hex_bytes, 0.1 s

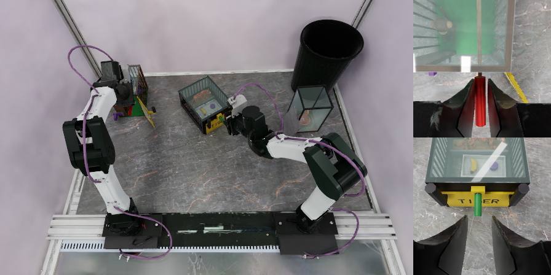R 50 821 556, -51 35 79, 84 -1 55, 29. L -355 818 651, -4 80 60, 100 0 7, 14. Camera 949, -4 86 50, 100 4 0

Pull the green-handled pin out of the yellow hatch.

7F87F984F80481B800A527E68087EB7FE82D7F9FFF
